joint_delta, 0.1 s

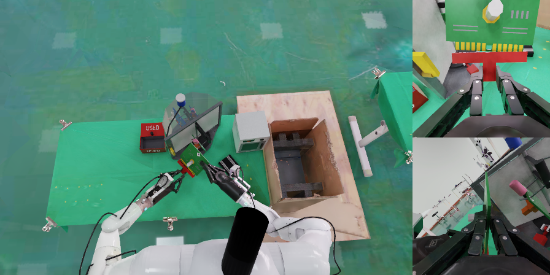R joints 44 -61 -93 66 -122 54 108, 420 74 256, 69 72 1, 57 -54 -62, 4. L joints -14 48 5 -73 54 48 21, 401 175 167, 65 -63 -44, -72 -69 -8, 20. Camera 53 59 1468, 38 0 -93, -2 -100 -1

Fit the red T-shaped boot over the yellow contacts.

R500500500500500500500496 L483493504506509513510480
